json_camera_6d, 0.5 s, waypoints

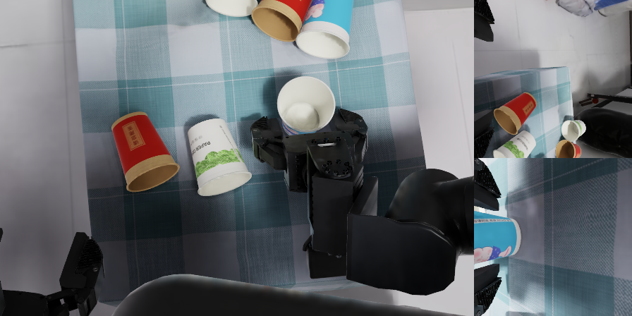R 88 -54 939, -6 -42 90, -100 9 -2, 68. L -218 76 773, 4 -65 76, 100 5 -1, 82. Camera 928, 0 -21 -98
{"right": {"position": [0.088, -0.054, 0.939], "rotation": [0.074, 0.902, 0.426, -0.995, 0.093, -0.025], "gripper": 0.068}, "left": {"position": [-0.218, 0.076, 0.773], "rotation": [0.034, -0.756, -0.654, 0.999, 0.051, -0.007], "gripper": 0.082}}

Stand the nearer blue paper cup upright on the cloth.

{"right": {"position": [0.093, -0.030, 0.874], "rotation": [0.073, 0.902, 0.426, -0.995, 0.092, -0.024], "gripper": 0.082}, "left": {"position": [-0.218, 0.076, 0.773], "rotation": [0.034, -0.756, -0.654, 0.999, 0.051, -0.007], "gripper": 0.082}}
